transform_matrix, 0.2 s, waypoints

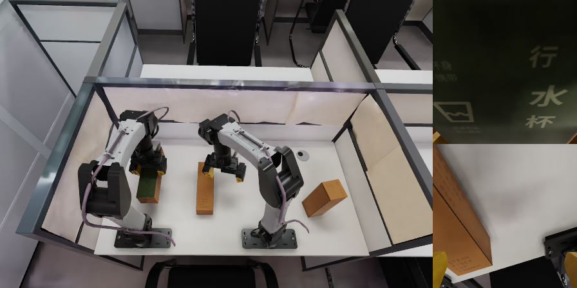R 195 -64 134, -25 -11 -96, -26 -95 17, 93. L 203 210 144, -24 1 -97, 0 -100 -1, 66. Camera -172 -13 931, 54 -2 -84, 0 -100 3
right matrix: 0.932 -0.263 -0.251 0.195 -0.296 -0.949 -0.106 -0.064 -0.211 0.173 -0.962 0.134; gripper: 0.093
left matrix: 0.970 -0.003 -0.242 0.203 -0.002 -1.000 0.006 0.210 -0.242 -0.005 -0.970 0.144; gripper: 0.066

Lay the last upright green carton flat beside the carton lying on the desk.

right matrix: 0.888 -0.438 -0.140 0.193 -0.459 -0.852 -0.253 -0.117 -0.009 0.289 -0.957 0.133; gripper: 0.094
left matrix: 0.970 -0.002 -0.243 0.203 0.000 -1.000 0.006 0.210 -0.243 -0.005 -0.970 0.144; gripper: 0.062
